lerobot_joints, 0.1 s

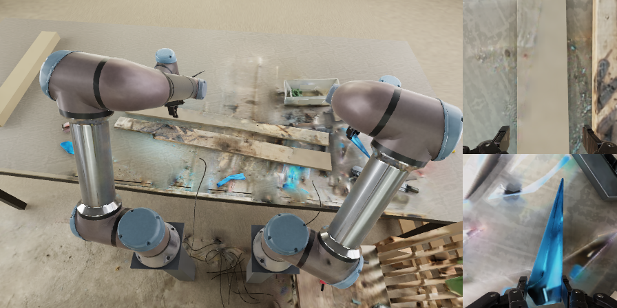R joints -116 -125 -95 -50 90 -57, 518 -604 42, 0 0 -100, -53 85 0, 45. L joints 80 -58 101 -132 -91 -90, 628 221 44, 0 0 -100, -99 17 0, 87. Camera -189 -41 976, 53 0 -85, 3 -100 2
{"right_j1.pos": -115.6, "right_j2.pos": -125.1, "right_j3.pos": -95.4, "right_j4.pos": -50.1, "right_j5.pos": 89.6, "right_j6.pos": -57.3, "right_grip.pos": 51, "left_j1.pos": 79.5, "left_j2.pos": -58.1, "left_j3.pos": 100.5, "left_j4.pos": -132.2, "left_j5.pos": -90.5, "left_j6.pos": -90.4, "left_grip.pos": 100}

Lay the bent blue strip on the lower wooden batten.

{"right_j1.pos": -115.6, "right_j2.pos": -124.3, "right_j3.pos": -95.2, "right_j4.pos": -51.1, "right_j5.pos": 89.6, "right_j6.pos": -57.3, "right_grip.pos": 5, "left_j1.pos": 79.5, "left_j2.pos": -58.1, "left_j3.pos": 100.5, "left_j4.pos": -132.2, "left_j5.pos": -90.5, "left_j6.pos": -90.4, "left_grip.pos": 100}
